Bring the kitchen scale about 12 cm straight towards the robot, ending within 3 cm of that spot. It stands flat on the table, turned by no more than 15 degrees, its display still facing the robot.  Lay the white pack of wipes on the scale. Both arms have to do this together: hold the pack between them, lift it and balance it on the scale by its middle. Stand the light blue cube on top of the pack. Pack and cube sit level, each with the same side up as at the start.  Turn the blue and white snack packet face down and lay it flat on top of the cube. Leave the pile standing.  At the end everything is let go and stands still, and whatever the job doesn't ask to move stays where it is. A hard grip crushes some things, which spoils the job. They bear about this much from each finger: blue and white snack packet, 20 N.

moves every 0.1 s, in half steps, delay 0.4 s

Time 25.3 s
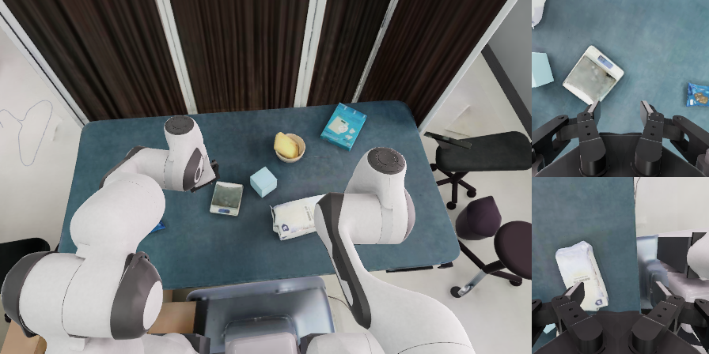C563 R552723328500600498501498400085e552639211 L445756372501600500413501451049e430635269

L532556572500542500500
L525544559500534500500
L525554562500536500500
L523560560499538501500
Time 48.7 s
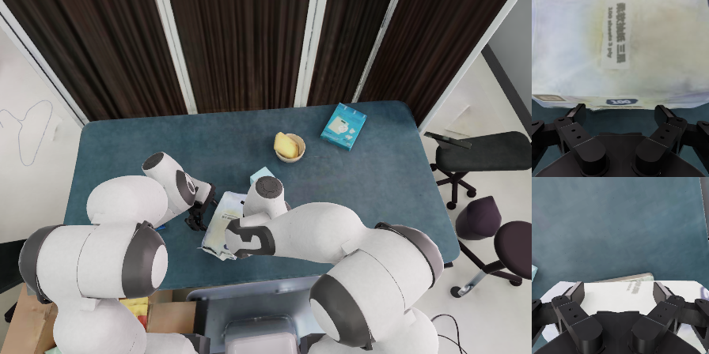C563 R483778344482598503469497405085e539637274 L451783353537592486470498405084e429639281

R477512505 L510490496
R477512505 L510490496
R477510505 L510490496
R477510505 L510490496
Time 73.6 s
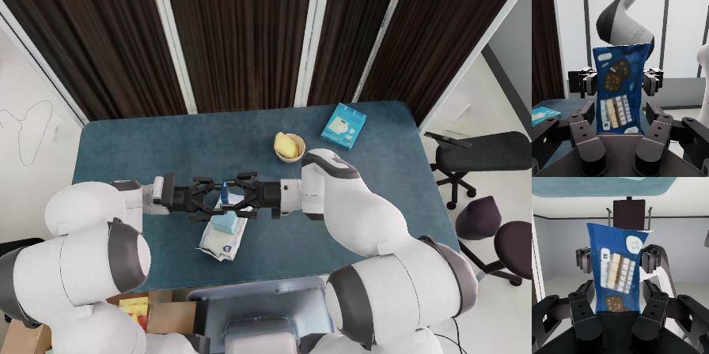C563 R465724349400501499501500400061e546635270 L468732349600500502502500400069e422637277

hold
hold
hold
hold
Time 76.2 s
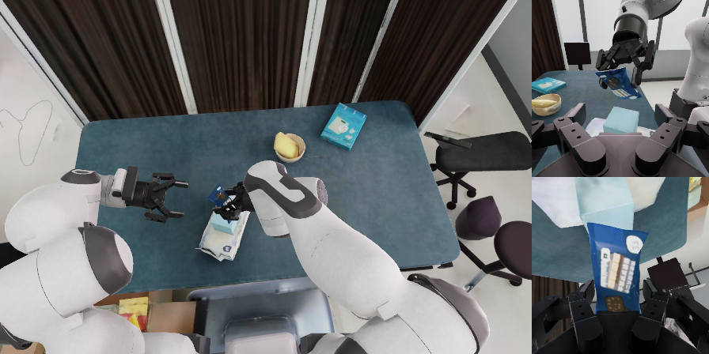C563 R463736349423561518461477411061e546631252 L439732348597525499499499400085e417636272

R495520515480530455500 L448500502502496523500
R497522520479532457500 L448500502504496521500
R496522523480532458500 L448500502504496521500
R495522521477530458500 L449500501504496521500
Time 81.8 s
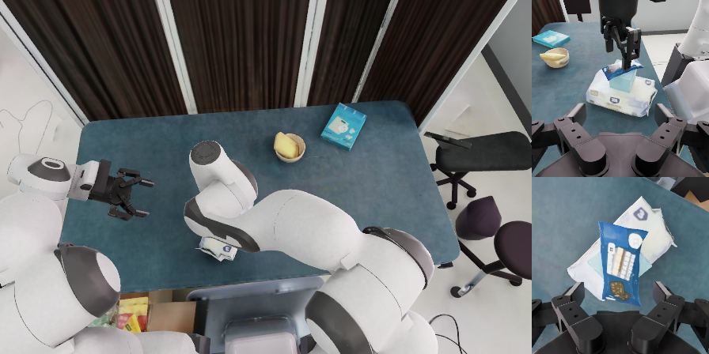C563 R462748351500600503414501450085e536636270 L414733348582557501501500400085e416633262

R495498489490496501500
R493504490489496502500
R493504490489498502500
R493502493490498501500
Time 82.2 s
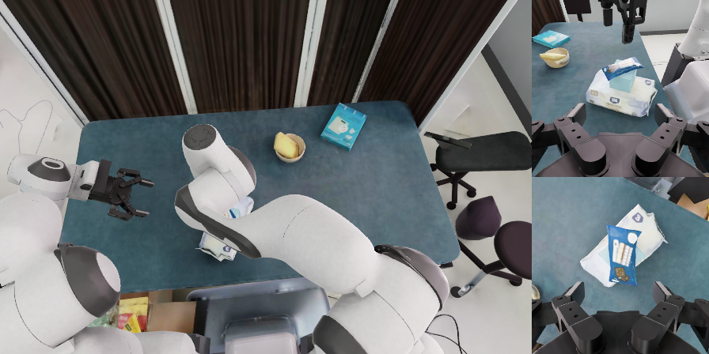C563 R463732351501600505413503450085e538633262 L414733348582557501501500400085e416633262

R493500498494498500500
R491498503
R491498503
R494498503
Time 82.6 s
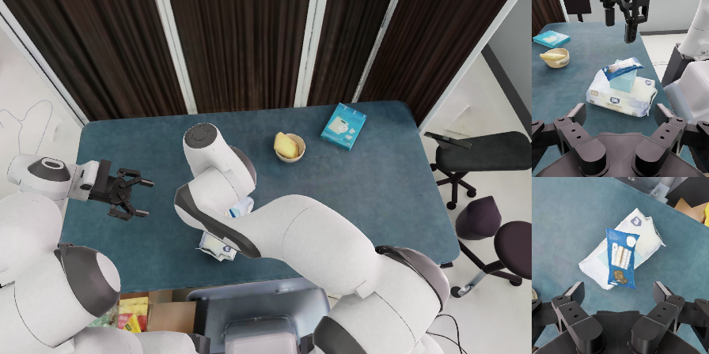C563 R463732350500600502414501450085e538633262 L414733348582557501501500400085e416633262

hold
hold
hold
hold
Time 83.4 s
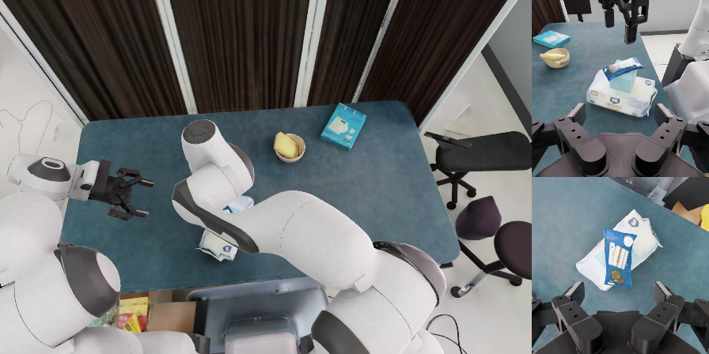C563 R462732350500600500414500449085e538634264 L414733348582557501501500400085e416633262

hold
hold
hold
hold
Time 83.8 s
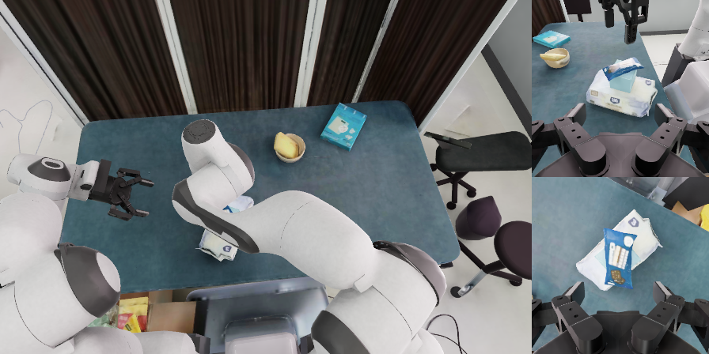C563 R462732350500600500414500449085e538634264 L414733348582557501501500400085e416633262

hold
hold
hold
hold
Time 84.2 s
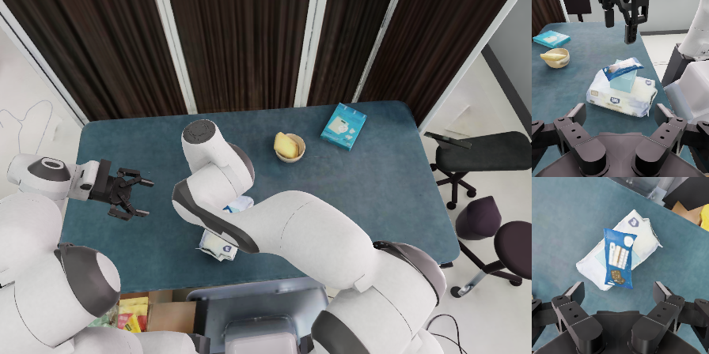C563 R462732350500600500414500449085e538634264 L414733348582557501501500400085e416633262

done
